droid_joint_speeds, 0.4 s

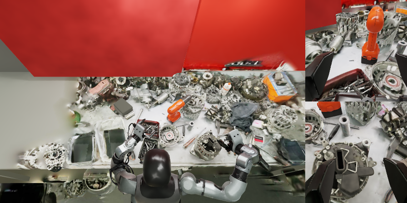R joints -131 -126 93 12 50 43 80, 233 -353 225, 68 35 -64, 45 -89 -1, 57. L joints -44 33 9 -42 -68 69 11, 320 45 187, 76 -64 -10, -64 -77 2, 82. Camera -81 43 1098, 52 -1 -85, 2 -100 2

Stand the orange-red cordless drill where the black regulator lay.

[0.00, 0.00, 0.00, 0.00, 0.00, 0.00, 0.00, 0.29, -0.44, -0.30, -0.71, 0.70, 0.56, -0.43, -0.22, 0.00]
